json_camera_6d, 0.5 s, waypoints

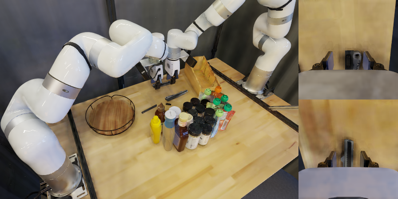R 133 -120 1077, 1 71 70, 39 64 -66, 43. L 37 -90 1047, 1 72 70, -39 -64 66, 55. Camera 690, 0 -72 -70
{"right": {"position": [0.133, -0.120, 1.077], "rotation": [0.922, -0.274, 0.272, 0.386, 0.643, -0.661], "gripper": 0.043}, "left": {"position": [0.037, -0.090, 1.047], "rotation": [-0.922, 0.274, -0.274, -0.387, -0.641, 0.663], "gripper": 0.055}}

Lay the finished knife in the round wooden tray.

{"right": {"position": [0.141, -0.130, 1.059], "rotation": [0.924, -0.270, 0.271, 0.383, 0.645, -0.661], "gripper": 0.044}, "left": {"position": [0.036, -0.090, 1.048], "rotation": [-0.927, 0.264, -0.266, -0.375, -0.645, 0.666], "gripper": 0.056}}
